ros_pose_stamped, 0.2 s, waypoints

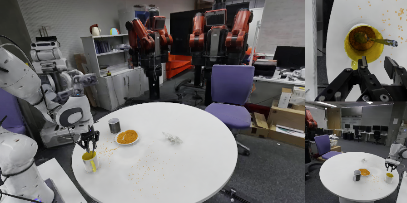R 312 32 143, -2 2 -100, 99 12 -2, 36. Camera 54 -758 748, 65 64 -41, 68 -73 -7
pose: {position: {x: 0.3121, y: 0.0319, z: 0.1434}, orientation: {x: -0.664, y: -0.747, z: -0.002, w: 0.015}}
gripper: {position: 0.0360}

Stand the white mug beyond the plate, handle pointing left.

pose: {position: {x: 0.3209, y: 0.0254, z: 0.1481}, orientation: {x: -0.674, y: -0.739, z: -0.001, w: 0.002}}
gripper: {position: 0.0358}
